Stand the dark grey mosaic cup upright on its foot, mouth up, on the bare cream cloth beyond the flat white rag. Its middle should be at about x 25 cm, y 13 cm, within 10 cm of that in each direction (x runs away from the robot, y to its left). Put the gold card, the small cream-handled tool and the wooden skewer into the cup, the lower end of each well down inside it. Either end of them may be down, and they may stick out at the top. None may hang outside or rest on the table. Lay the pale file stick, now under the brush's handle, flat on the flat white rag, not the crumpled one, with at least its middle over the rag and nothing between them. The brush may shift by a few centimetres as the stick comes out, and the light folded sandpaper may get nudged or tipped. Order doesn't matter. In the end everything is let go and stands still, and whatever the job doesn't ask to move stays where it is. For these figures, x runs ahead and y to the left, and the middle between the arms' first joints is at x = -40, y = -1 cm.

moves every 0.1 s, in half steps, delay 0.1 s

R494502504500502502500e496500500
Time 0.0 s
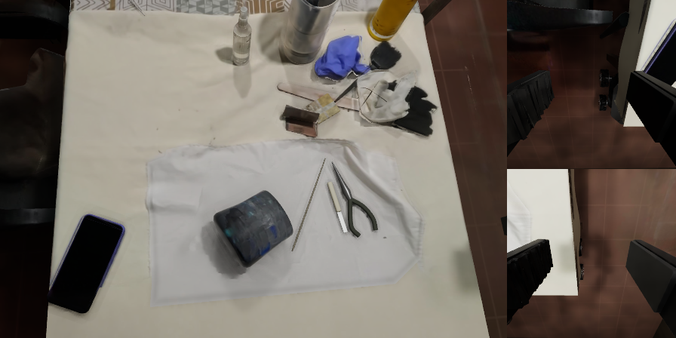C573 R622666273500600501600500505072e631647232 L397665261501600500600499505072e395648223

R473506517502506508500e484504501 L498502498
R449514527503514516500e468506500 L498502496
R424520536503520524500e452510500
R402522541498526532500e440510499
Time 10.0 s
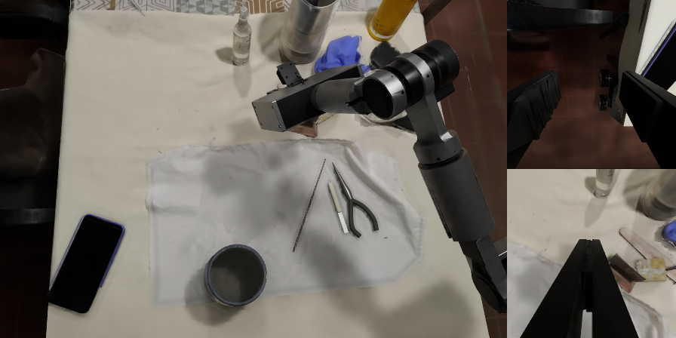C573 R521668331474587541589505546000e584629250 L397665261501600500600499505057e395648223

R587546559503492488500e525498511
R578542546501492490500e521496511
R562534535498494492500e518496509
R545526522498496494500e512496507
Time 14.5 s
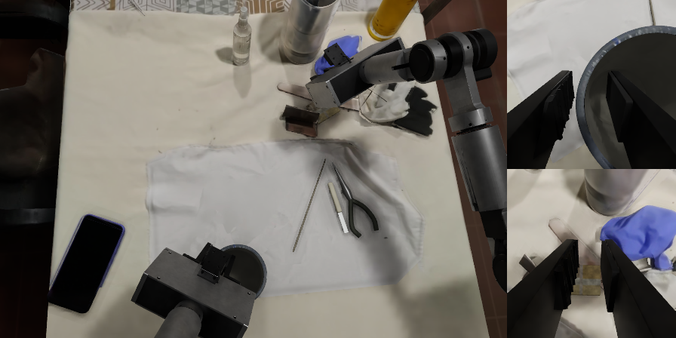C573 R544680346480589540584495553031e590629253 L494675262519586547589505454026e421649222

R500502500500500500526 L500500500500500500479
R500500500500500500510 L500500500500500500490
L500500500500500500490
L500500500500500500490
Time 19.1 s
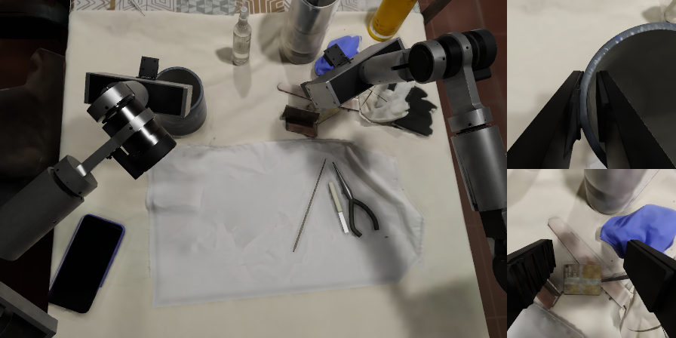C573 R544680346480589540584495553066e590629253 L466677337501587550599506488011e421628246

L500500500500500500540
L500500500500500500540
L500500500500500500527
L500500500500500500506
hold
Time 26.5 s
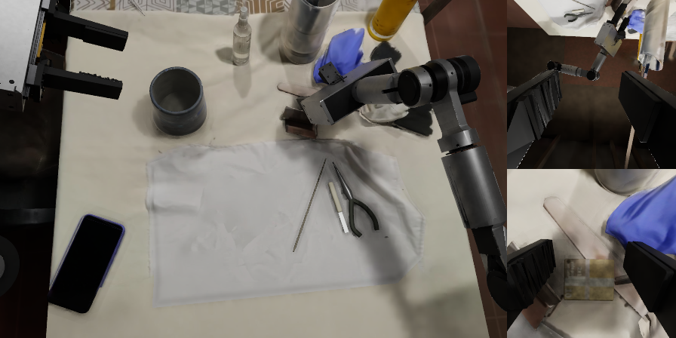C573 R543689343480589541584495553066e591634249 L468611311592538497501507600056e427612257

R502484506
R502480508
R501480510
R501480510
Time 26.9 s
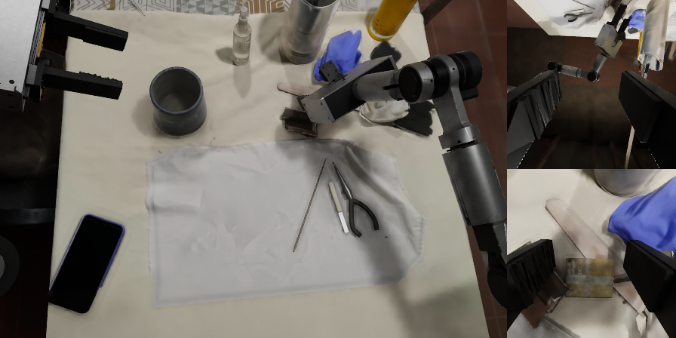C573 R543687343480589540584495553066e590632249 L468611311592538497501507600056e427612257

R502478508
R502478508
R501480510
R500486506
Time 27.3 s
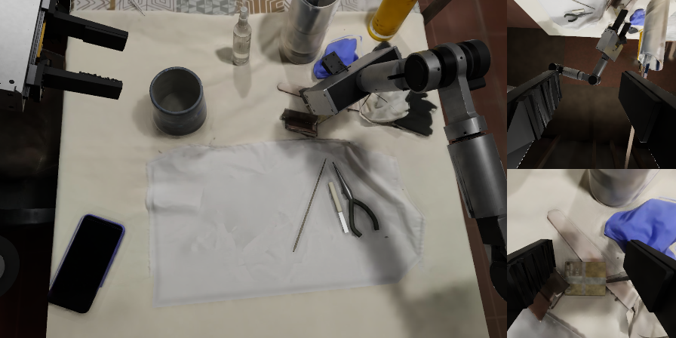C573 R543684344480589540585495553066e590631251 L468611311592538497501507600056e427612257

R500496502
hold
hold
R500504492500508500500
R503508486500514500500
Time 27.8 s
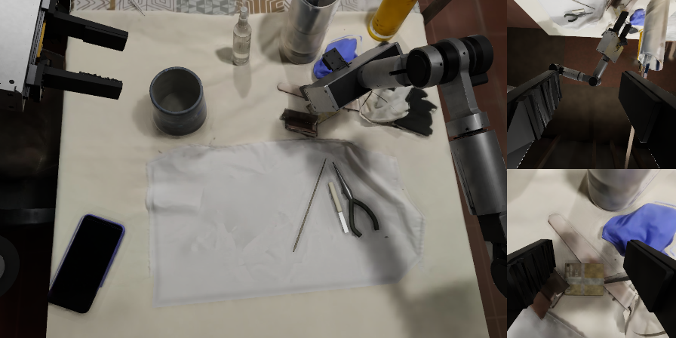C573 R544682345481589541585495552066e590630251 L468611311592538497501507600056e427612257

R501508484500512500500
R501508486500510500500
R500512492500506500500
R500514496500504500500
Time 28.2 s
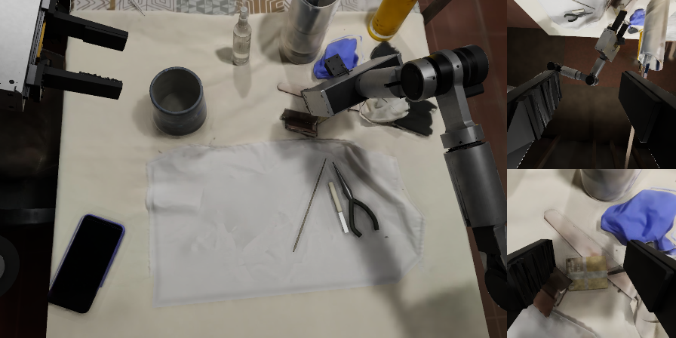C573 R544683343484589542589495545066e589632249 L468611311592538497501507600056e427612257

R500514498
R500512498
R500510498500502500500
R500508500
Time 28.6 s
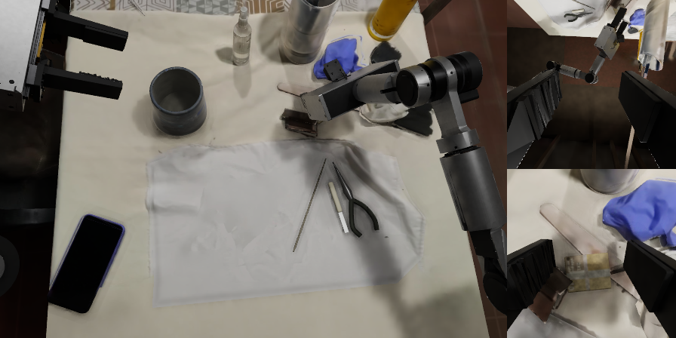C573 R545686342485589542590495543066e589634248 L468611311592538497501507600056e427612257

R498508500
R498508500
R498508502
R500506502
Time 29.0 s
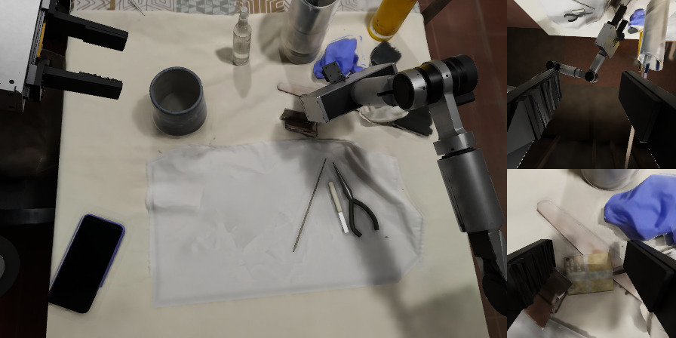C573 R544688342485589542591495542066e589634248 L468611311592538497501507600056e427612257

R500504500
R500504502
R500504502
R500504500
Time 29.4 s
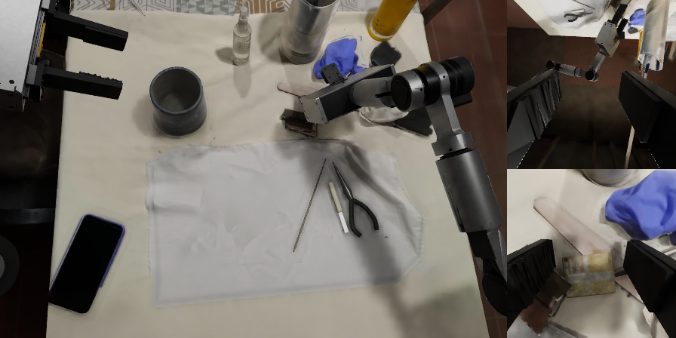C573 R544689342485589542591495542066e589634248 L468611311592538497501507600056e427612257

R498504500
R498504502
R500504502
R500504500
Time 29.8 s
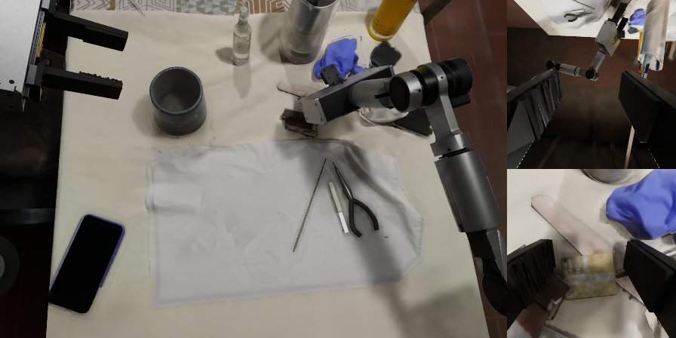C573 R544690342485589542591495542066e589634248 L468611311592538497501507600056e427612257

R500504500
R500504502
R500506502
R500504502
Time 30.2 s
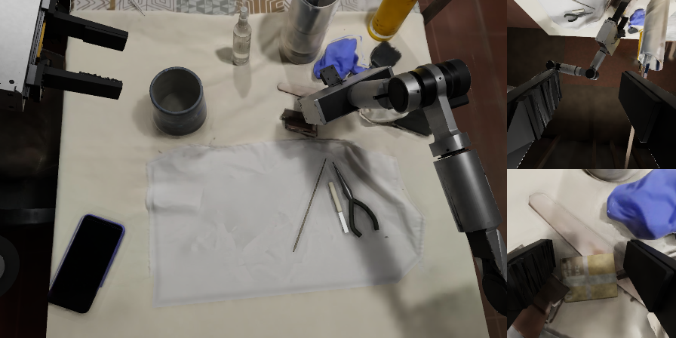C573 R544691342485589542591495542066e589634248 L468611311592538497501507600056e427612257

hold
hold
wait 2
R500502500e498502498
R500506500e498502498
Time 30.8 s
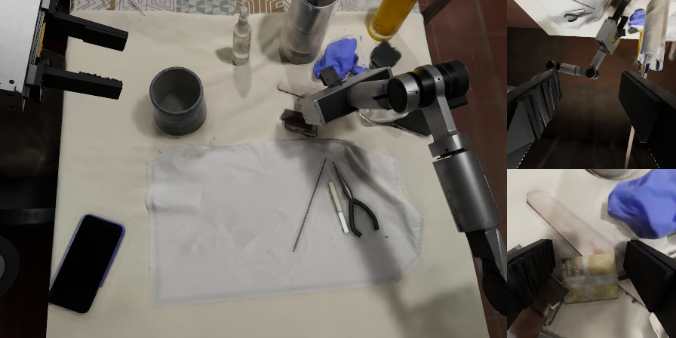C573 R544692343485589542591495542066e589634248 L468611311592538497501507600056e427612257

R498506498e500502498
Re500500500
hold
hold
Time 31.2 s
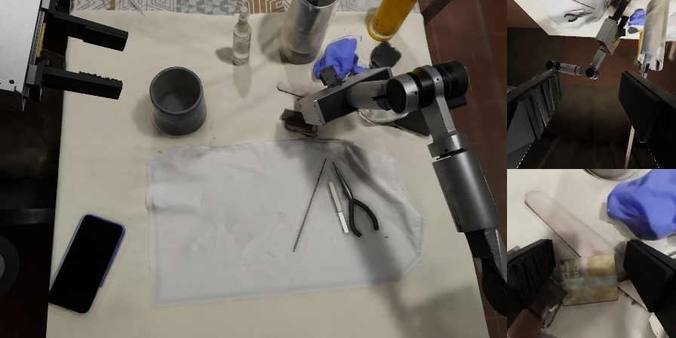C573 R544692343485589543591495542066e589634248 L468611311592538497501507600056e427612257

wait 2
R500500500500502500495
R500500500500502500495
R500502500500500500495
R500500502500500500495
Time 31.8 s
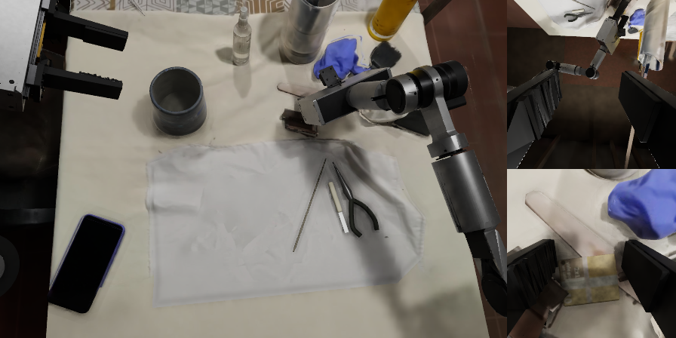C573 R544692343485589543591495542062e589634247 L468611311592538497501507600056e427612257

R502500500500500500495
R502500500500500500495
R500502500500500500495
R500500500500500500495
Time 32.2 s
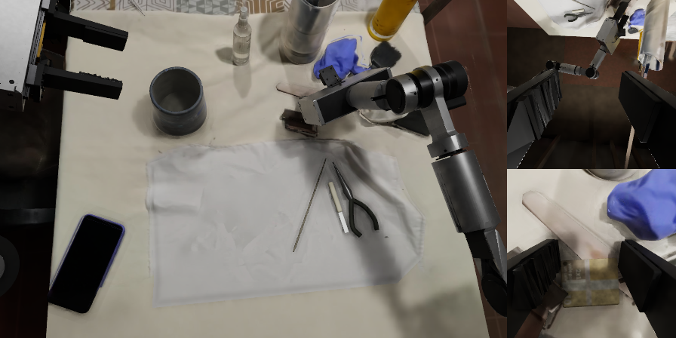C573 R544692343486589543591495542055e589634247 L468611311592538497501507600056e427612257

R500500500500500500495
R500500500500500500495
R500500500500500500495
R500500500500500500509
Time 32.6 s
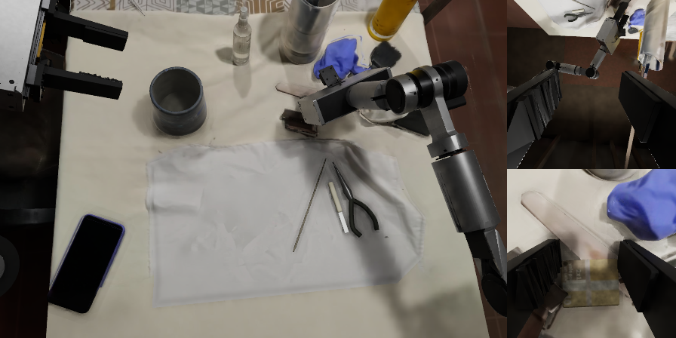C573 R544692343486589543591495542054e589634247 L468611311592538497501507600056e427612257

hold
hold
hold
R496464506504500504500e502498502
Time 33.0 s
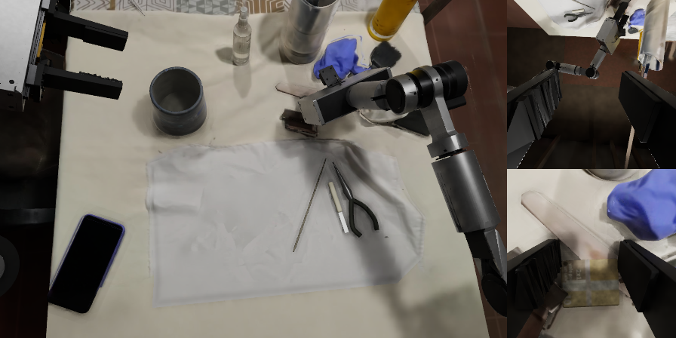C573 R544692343486589543591495542054e589634248 L468611311592538497501507600056e427612257

R489398511507500512500e504496506
R491388510507500514500e504494508
R496440506506500506500e502496504
R500488502
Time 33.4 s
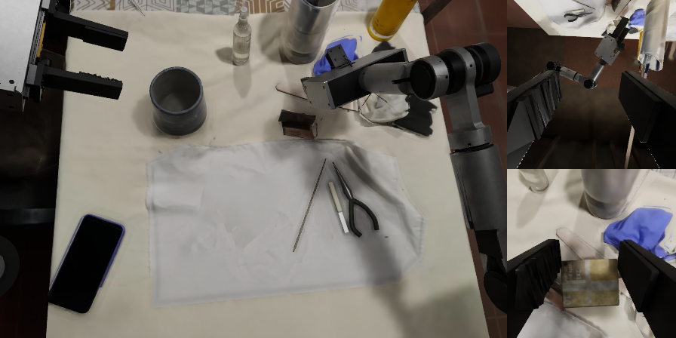C573 R542675344479586546591500542054e589633248 L468611311592538497501507600056e427612257

hold
hold
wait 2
R492494498500502504500e498500500
R470476494499506512500e490498497
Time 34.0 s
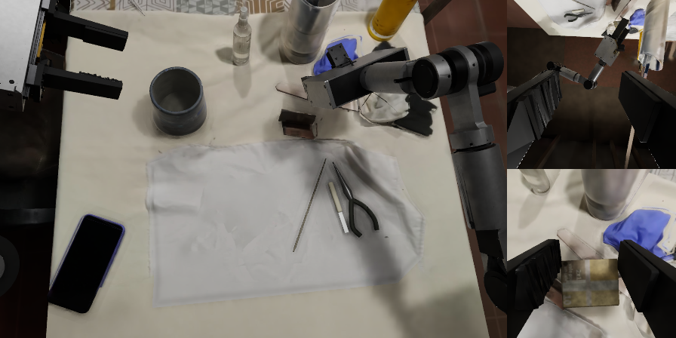C573 R542675344479586547591500541054e589633248 L468611311592538497501507600056e427612257

R443452487499510524500e476494495
R415428478496516534500e466492490
R401412471492518542500e460488490
R392394462490520548500e453486486
